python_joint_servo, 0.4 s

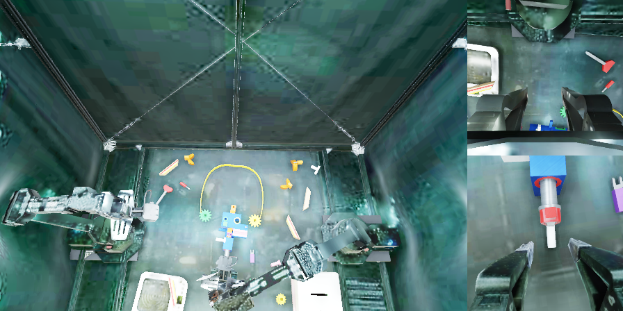R joints 25 52 -40 -29 97 126, -134 33 48, 57 -7 -82, -13 -99 0, 35. L joints -3 -44 26 1 102 -4, 1 336 276, 1 -8 -100, 100 2 1, 40. Camera -226 20 1231, 44 -2 -90, 1 -100 2
right.servo_j([0.440, 0.900, -0.699, -0.505, 1.691, 2.191])
right.gripper.move(0.035)
left.servo_j([-0.054, -0.764, 0.461, 0.014, 1.786, -0.075])
left.gripper.move(0.040)

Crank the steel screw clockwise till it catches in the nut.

right.servo_j([0.428, 0.896, -0.614, -0.506, 1.615, 2.218])
right.gripper.move(0.036)
left.gripper.move(0.041)
